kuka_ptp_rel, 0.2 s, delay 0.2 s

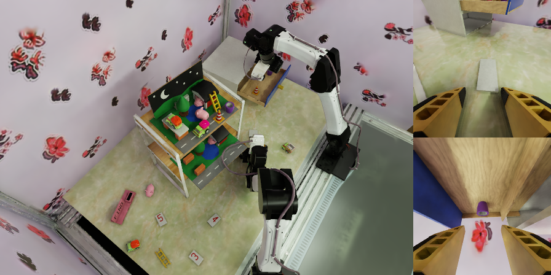R joints -8 125 122 -81 30 -99, 424 -450 161, 0 -50 -86, 100 -1 0, 57. L joints -56 124 53 46 2 1, 295 -125 18, 49 -75 -44, -84 -55 0, 59. Camera 119 448 1024, 31 -42 -86, -81 -59 0

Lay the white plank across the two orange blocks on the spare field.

R: GRIP(57.8)
L: PTP_REL {A1 0.12, A2 1.46, A3 2.19, A4 -0.61, A5 0.05, A6 -0.04}
L: GRIP(59.5)
